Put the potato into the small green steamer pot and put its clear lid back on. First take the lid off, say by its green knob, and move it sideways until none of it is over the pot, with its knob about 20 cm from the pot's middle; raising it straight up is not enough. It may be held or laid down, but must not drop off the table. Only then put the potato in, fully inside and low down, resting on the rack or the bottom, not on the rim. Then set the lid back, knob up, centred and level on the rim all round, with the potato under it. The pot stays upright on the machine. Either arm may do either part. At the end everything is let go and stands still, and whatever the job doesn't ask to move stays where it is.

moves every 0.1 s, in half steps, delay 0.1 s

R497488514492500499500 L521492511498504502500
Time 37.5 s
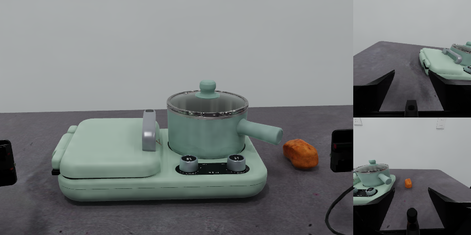C518 R576563403494510599600496507088 L429567392502524597599486501088

R496474526484498499500 L542484525494510504500
R493446548478498499500 L569462543494516506500
R488436561472496496500 L587448556495518508500
R487450573462494496500 L602446567493522510500
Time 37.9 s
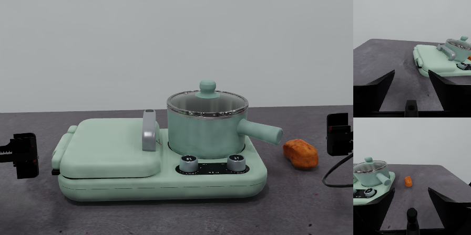C518 R576559409494526596600496508088 L440566397511532594599490492088

R485466579454494495500 L608448569491522509500
R485494579450494497500 L614452570489524509500
R485512577450494495500 L614458568489526509500
R485536577448494495500 L614466568487526511500
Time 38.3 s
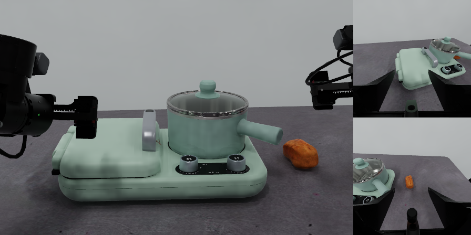C518 R573554425492553584599496512088 L461556410523540589597494477088

R485550577448494495500 L618472566483528513500
R485570573450494497500 L622478564481530513500
R485580569452494497500 L620482562481532515500
R486582559458494497500 L618486560481532515500
